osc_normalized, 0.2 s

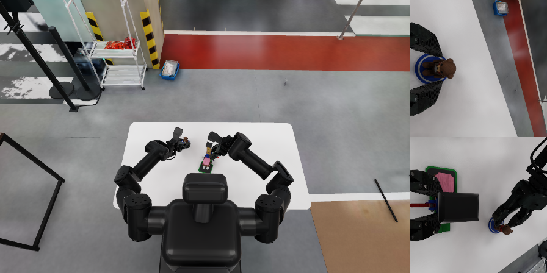R 507 -40 99, 17 48 -86, 96 -29 3, 28. L 637 135 33, 65 -30 -70, -43 -90 -1, 47. Camera -189 -4 1384, 54 0 -84, 1 -100 1

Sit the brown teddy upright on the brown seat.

[0.000, 0.000, 0.000, 0.000, 0.000, 0.000, 0.47, 0.013, -0.007, -0.015, 0.000, 0.000, 0.000, -0.02]
